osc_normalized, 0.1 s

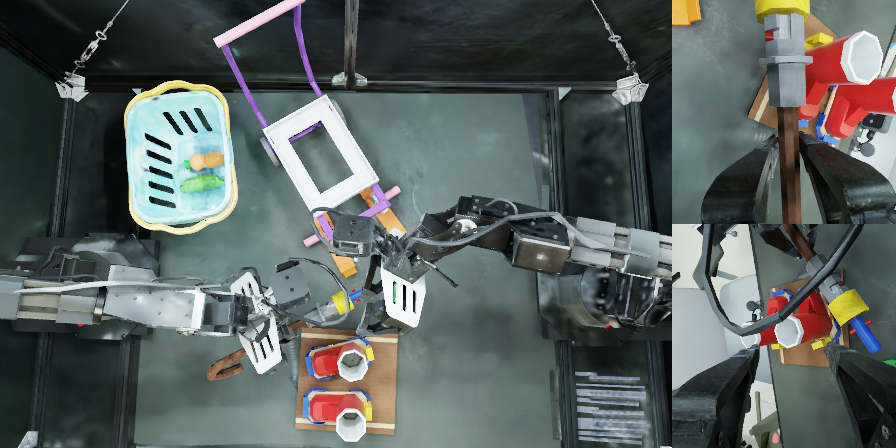R -34 -26 242, -51 51 -69, 75 -13 -65, 49. L -67 92 151, -17 -52 -84, -81 -41 42, 12. Camera 3 7 866, 15 2 -99, 1 -100 -1

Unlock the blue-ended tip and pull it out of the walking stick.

[0.005, 0.003, 0.000, 0.000, 0.000, 0.000, -0.68, 0.005, 0.012, 0.007, -0.016, -0.073, -0.057, 1.00]
